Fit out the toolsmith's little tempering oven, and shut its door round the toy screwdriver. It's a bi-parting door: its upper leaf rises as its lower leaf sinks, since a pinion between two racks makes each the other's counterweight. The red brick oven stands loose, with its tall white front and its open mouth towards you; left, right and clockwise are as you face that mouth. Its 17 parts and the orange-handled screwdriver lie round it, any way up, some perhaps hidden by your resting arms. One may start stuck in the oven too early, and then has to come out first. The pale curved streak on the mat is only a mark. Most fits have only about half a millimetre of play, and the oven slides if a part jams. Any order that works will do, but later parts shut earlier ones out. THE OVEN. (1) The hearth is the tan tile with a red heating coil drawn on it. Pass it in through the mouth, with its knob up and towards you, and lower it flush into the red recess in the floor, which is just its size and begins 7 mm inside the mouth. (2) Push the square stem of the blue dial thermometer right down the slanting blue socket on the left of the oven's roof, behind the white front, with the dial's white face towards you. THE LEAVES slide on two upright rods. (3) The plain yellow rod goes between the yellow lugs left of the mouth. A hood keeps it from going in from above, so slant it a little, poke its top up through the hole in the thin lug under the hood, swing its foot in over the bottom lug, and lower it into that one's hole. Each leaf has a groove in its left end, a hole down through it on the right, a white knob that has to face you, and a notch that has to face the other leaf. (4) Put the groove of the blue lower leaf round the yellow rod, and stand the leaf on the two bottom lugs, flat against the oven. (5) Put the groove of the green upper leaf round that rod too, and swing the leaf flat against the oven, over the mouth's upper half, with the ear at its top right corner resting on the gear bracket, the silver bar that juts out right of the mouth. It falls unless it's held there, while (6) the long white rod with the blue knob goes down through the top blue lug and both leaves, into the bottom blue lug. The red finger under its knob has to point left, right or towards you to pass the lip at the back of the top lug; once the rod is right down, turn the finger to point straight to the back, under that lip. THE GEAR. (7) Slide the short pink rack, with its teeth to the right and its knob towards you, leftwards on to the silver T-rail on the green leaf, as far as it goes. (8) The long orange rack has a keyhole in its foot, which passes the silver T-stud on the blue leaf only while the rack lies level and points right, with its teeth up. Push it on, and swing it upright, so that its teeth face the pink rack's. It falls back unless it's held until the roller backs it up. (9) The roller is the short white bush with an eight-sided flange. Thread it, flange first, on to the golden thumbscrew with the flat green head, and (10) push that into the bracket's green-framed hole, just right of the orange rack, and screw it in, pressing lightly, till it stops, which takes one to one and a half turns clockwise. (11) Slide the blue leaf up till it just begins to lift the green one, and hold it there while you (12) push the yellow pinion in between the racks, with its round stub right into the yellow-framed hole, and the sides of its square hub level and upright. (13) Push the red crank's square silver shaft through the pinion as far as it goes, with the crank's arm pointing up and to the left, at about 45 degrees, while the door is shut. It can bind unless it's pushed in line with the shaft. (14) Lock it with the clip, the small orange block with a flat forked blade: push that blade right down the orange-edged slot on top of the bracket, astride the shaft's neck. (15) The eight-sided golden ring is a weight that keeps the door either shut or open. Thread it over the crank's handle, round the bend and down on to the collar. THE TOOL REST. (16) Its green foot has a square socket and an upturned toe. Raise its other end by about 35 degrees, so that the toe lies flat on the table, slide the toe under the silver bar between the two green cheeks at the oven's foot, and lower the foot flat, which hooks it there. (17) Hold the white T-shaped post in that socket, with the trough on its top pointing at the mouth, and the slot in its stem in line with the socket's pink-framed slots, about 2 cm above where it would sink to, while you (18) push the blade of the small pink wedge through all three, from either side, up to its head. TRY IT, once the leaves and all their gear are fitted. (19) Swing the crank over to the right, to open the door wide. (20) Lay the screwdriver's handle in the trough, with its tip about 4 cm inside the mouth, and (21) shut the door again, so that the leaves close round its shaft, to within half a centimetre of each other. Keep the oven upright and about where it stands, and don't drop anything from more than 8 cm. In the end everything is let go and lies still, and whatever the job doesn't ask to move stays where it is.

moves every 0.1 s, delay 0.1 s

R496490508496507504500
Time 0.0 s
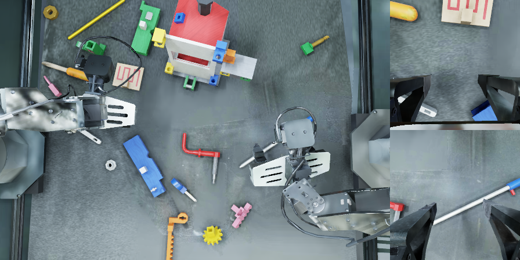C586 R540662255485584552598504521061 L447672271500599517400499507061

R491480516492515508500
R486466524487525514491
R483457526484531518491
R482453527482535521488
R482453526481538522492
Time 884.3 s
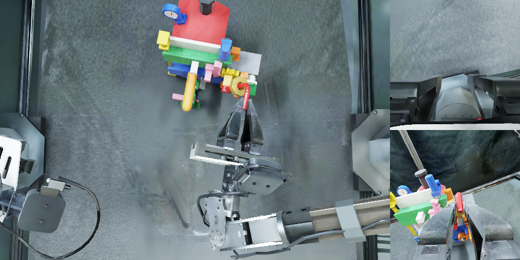C586 R519622272515507599596524484008 L426628235501600501525499597033

R493498501499500496500
R492498501499499496500
R492498502498499496500
R492498501498499496500
R492499501499500496500
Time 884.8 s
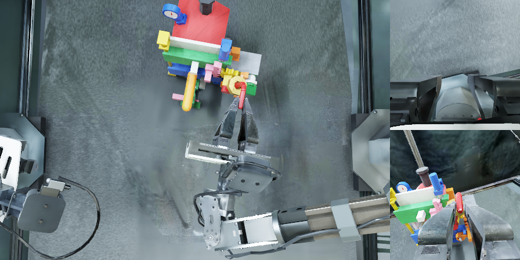C586 R517621272516507599597516484008 L426628235501600501525499597033

R491498502499500496500
R491499502499500496500
R491499501499499496500
R492499502499499496500
R492499501498500496500
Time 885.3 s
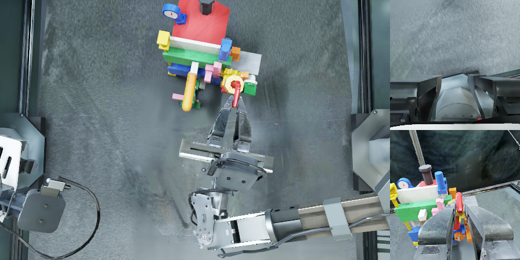C586 R514620272516507598598507483008 L426628235501600501525499597033

R492499501498500496500
R492500502498500496500
R492500501499499496500
R492500502499499495500
R491500502498500495500
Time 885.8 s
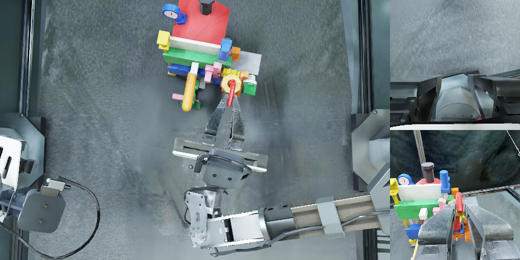C586 R512620273517507598599498483008 L426628235501600501525499597033

R491500501498500495500
R492501501498500495500
R492500501499499496500
R492501501499499496500
R492501501498500495500
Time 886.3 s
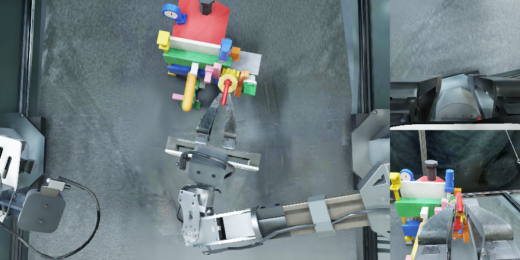C586 R510620273518507598598488483008 L426628235501600501525499597033

R492501501498500495500
R493501501498500495500
R493501501498499495500
R492501501498499495500
R492501501498499495500
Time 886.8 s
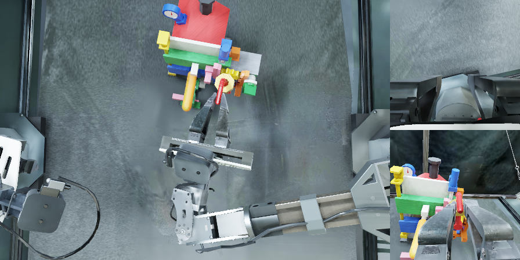C586 R507621273518507598596478484008 L426628235501600501525499597033

R493501501498500496500
R493502501498500495500
R492502501499500495500
R492502501498500496500
R493502501498499496500
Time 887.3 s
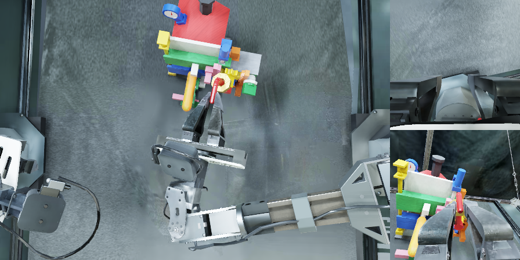C586 R505621274519506598593468484008 L426628235501600501525499597033

R493503501498499495500
R493503501498500495500
R493503502498500495500
R493503501498500495500
R493503501498500496500
